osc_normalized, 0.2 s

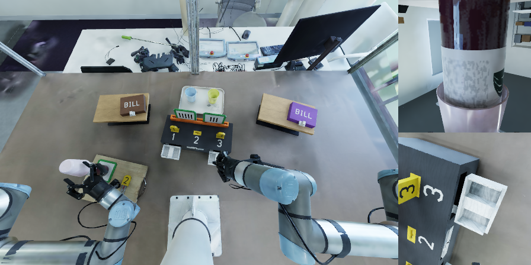R 273 -106 199, 31 40 -86, -93 -9 -37, 0. L 248 499 222, 60 75 30, -78 63 0, 87. Camera 192 -36 802, 35 0 -94, -1 -100 -1

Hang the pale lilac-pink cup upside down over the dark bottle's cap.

[0.000, 0.000, 0.000, 0.000, 0.000, 0.000, 1.00, -0.115, -0.142, 0.072, 0.000, 0.000, 0.000, -0.99]
